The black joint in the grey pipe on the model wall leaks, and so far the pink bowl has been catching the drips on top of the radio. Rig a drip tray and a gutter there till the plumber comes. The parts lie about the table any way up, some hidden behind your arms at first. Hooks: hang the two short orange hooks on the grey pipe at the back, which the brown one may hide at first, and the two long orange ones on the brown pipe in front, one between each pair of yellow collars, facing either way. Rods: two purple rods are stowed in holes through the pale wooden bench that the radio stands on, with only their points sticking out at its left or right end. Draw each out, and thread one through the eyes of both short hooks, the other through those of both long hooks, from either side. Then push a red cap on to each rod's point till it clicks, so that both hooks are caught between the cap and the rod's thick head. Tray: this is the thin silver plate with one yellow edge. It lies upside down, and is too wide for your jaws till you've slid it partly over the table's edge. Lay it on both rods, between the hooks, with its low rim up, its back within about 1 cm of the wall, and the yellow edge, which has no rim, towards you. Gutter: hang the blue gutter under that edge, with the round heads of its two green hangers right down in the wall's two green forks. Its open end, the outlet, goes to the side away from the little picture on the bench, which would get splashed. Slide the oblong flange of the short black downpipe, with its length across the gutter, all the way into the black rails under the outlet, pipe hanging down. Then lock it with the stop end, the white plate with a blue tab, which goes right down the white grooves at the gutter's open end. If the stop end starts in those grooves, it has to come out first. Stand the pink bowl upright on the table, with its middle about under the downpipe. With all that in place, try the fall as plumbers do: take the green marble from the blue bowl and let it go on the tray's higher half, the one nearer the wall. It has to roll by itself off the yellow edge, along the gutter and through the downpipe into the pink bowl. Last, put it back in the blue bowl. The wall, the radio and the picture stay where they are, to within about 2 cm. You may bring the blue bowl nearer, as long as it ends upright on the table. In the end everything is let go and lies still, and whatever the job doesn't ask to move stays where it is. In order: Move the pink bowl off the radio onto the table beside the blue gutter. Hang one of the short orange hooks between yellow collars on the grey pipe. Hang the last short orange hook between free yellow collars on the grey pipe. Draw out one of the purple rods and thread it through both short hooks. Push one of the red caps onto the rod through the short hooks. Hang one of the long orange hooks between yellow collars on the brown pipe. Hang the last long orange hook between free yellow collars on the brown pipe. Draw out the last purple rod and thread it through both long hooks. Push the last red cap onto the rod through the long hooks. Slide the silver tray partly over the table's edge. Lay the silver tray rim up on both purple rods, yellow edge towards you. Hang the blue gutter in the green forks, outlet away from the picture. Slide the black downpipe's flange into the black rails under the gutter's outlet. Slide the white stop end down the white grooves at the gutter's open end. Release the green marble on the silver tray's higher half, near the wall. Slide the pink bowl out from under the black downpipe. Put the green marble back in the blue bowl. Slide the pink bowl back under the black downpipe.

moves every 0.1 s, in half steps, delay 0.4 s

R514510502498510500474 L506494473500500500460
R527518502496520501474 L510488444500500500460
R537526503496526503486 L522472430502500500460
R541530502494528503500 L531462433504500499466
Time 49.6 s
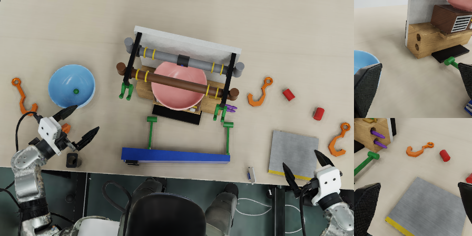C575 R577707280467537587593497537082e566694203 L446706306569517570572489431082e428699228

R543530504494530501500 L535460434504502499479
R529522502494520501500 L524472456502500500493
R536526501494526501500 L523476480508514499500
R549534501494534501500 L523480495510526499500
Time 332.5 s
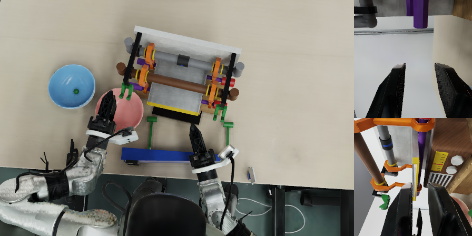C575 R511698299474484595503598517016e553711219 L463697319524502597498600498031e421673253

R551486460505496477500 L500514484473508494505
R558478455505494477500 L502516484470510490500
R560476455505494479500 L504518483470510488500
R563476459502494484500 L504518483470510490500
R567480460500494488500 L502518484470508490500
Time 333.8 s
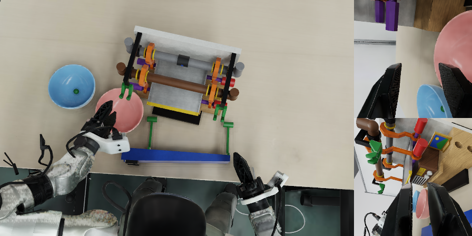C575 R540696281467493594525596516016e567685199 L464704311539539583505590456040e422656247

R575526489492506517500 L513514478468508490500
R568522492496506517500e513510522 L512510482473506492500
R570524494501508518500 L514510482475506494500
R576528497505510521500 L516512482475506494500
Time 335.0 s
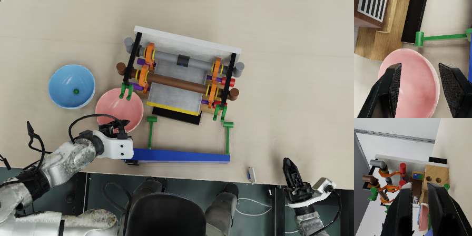C575 R572710280472485595505598517016e560703208 L475712297559568543503551414040e422657248

R512486496504504501500 L546516465463508493500
R510490497 L529512478471504496500
R506494499 L521510481475502497500
R504498499 L522510483477502497500
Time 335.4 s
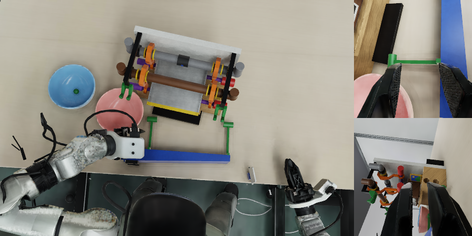C575 R573711280473486595504599516016e560704209 L485716291566572520498528404040e422665253

L523508480479504495500
L520508485483502496500
Re497506508 L513504490488502498500e505522509
Re497506508 L513504490490502497500
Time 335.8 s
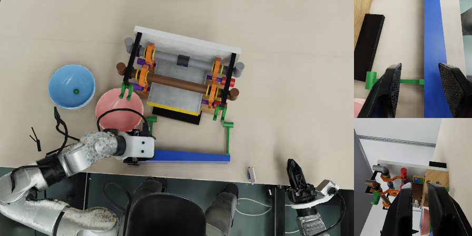C575 R574710279474485595504598517016e560704209 L490717287568573507496514401040e423670258

L511500494492500497500
R498504500 L514500496492502497500
L515500494490502497500
L511500494492502497500
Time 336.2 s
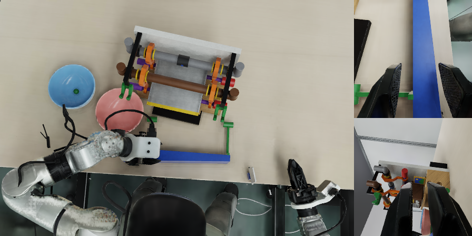C575 R574709279475484595503598517016e560704209 L493719284570572499494505400040e425674260

L505500495494500499500
L503500495
L504498497
L504498497
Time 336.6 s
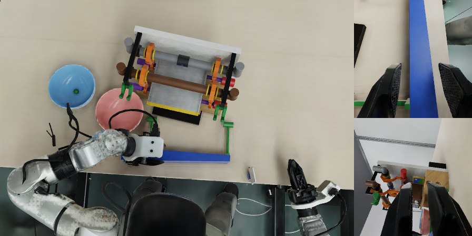C575 R574710279474485596504599516016e559704209 L496719283570571496493502400040e426676261

L503498495
hold
hold
hold
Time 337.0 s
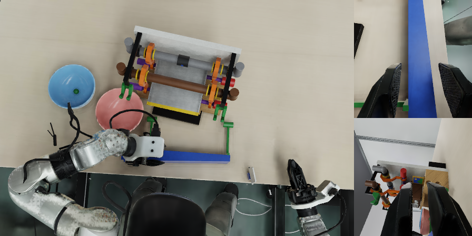C575 R574710279474485595504599516016e559704209 L496719283570571495493501400040e426677262

hold
L512510500
L520520501
L519522505
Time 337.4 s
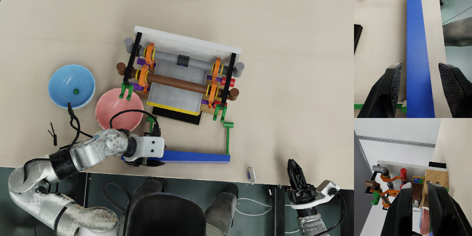C575 R574710279474485595504599517016e559704209 L496719283571571495493500400040e426677262

L511522508500498502500
L511518507
L511516505
L509514505
L509514505
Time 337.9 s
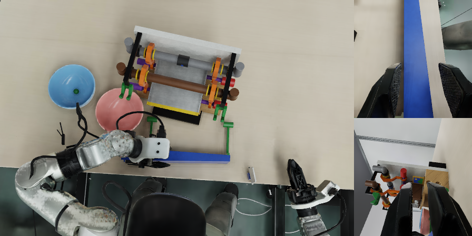C575 R574710279474485595504599516016e559704209 L500722282572570493492498400040e428680264

L509514505
L509514505
L505510505
L501504504
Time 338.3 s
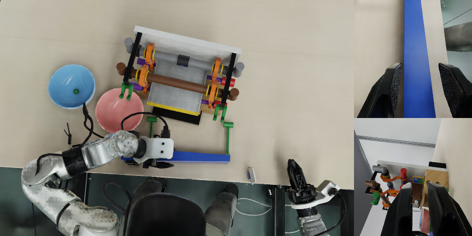C575 R574710279474485595504599517016e559704209 L502724282572569492492497400040e430683265

L499502504
L500500502502500500473
L500500502502500500473
L500500502502500500485
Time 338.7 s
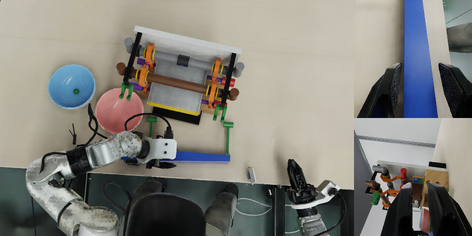C575 R574710279474485595504599517016e559704209 L503726282571570493492497400040e431684266

L500500502502500500487
L500500502502500500487
L500500500502500500487
hold
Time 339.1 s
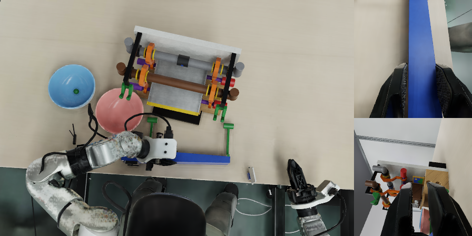C575 R574710279474485595504599516016e559704209 L503726282571570493493498400027e431684266

hold
hold
hold
L505482491
